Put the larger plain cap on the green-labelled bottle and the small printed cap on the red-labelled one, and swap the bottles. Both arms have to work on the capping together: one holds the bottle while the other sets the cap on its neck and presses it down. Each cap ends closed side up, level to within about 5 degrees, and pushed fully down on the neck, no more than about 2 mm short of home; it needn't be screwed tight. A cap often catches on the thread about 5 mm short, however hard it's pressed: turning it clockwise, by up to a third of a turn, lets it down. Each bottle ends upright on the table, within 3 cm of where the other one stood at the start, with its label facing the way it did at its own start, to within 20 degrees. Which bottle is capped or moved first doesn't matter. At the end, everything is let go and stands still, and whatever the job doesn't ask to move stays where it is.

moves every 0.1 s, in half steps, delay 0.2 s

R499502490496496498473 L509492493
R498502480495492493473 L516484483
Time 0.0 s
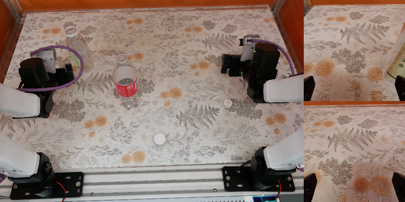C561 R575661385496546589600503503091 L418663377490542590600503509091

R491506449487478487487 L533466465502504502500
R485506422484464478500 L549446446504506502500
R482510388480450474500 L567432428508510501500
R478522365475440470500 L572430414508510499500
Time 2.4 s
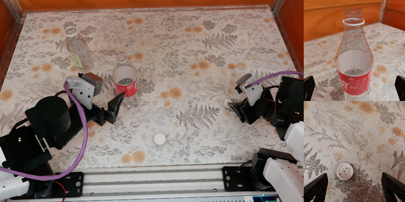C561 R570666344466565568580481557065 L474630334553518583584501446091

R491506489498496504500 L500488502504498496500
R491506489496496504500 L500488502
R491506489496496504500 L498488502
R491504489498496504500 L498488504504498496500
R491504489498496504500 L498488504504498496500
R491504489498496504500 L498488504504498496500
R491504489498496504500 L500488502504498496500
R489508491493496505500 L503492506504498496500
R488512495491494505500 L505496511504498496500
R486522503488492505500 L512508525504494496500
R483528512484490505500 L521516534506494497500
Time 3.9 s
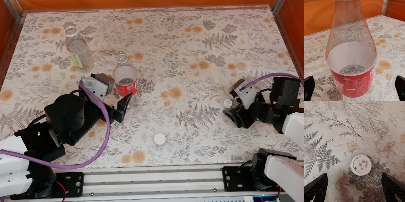C561 R566676340459576551577499564065 L478642340550525583585504448091

R502496540502498498500 L520492548518492480500
R503494534504498498500 L516482540520494478500
R502492526 L512472527518496480500
R502492520 L506472519516498483500
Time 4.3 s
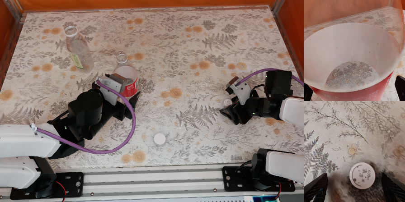C561 R565678343458578546576502565065 L482650346547527584587504451091

R502492518 L501468512513498485500
R502492518 L499474508511498489500
R503492516 L498482504509498493500
R503492516 L498486504507498495500
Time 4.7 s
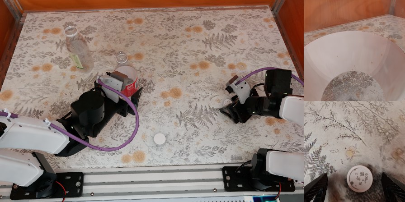C561 R565678344457578546575502566065 L483649349547520586588502452091

R503492516 L496490502504500496500
R503492516 L496490502
R502492518 L496490502
R503494516 L496490502
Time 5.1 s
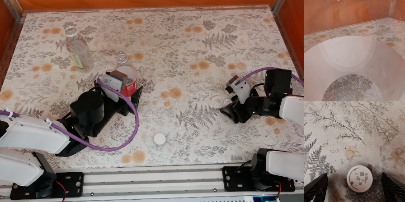C561 R565678344457578546575502566065 L484648349547518586588501452091

R503494514 L496490502
R503494512 L496490502
R503494512 L496490502
R503494512 L496490502
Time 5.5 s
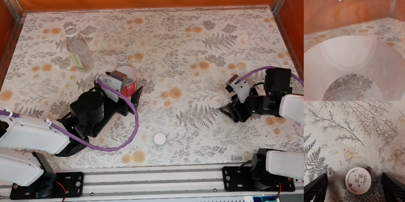C561 R565678345457578546575502566065 L484648349547518586588501452091

R503494512 L496490502
R503494510 L498490502
R503494508 L498490502
R501496506 L498490504
R502498504 L498490502
R502498504 L498490502
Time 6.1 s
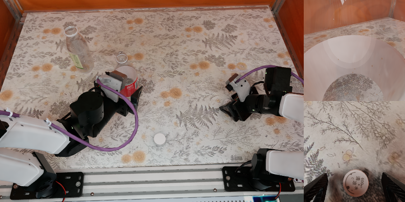C561 R565678346457577547575501566065 L483648349547518586588501452091

R504498504 L498490502
R504498502 L498492502
R504498502 L498492502
L498492502
L498492502
R504498502 L498492502
L498494502
L498494502
L498494502
L500496500
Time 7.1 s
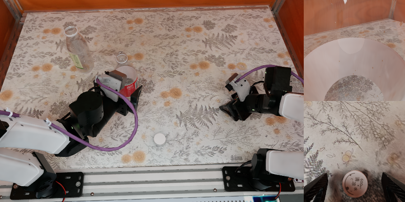C561 R565678346458577547575501566065 L483648350547517587588501452091

L500496500
L500496500
L500496500
L500496500
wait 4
R500500500500500500491 L498500500500500500491
R500500500500500500491 L500500500500500500491
R500500498500500500482 L500500500500500500482
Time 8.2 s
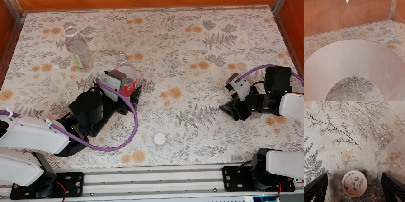C561 R565678346458577547575501566063 L483647350547516587588501452089

R500500498500500500482 L500500500500500500482
R500500498500500500482 L500500500500500500482
R500500498500500500482 L500498500500500500482
R500500498500500500482 L500498500500500500482
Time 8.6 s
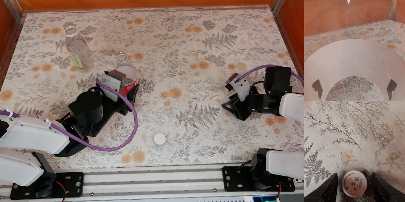C561 R565678346458577547575501566036 L483647350547517587588501452070

R500498498500500500482 L500498500500500500491
R500500498500500500482 L500492500500500500491
R500500498500500500491 L500484500500500500491
R500502498498500500491 L506462501
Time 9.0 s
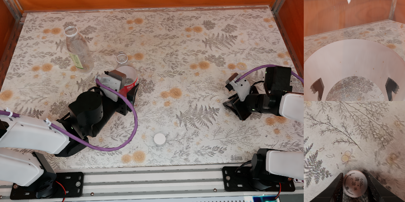C561 R565677346458577548575500566028 L483647350547517587588501452069

R500500498498500500491 L516442501
R500490498 L556430507498514500490
R500478498 L589432510498526502490
R496442496498498500490 L626460506495546508490
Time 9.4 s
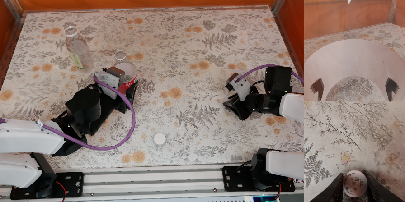C561 R565677346458577548575500566028 L484641350547514587588500452069

R495416491494496501490 L651484500493562509490
R483386486488484501490 L665508495493572511490
R470378477480474500490 L669510491495578508490
R455378466474462500490 L668514487498578504490
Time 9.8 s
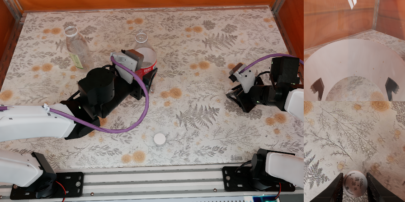C561 R566665350459575552575495566028 L501633354562514577578500437069

R444384455470454499490 L660518485500576500490
R438390450466448501490 L630532486500560498490
R434394450466444503490 L602540485500546496490
R426396451469440505490 L564536486503528494490
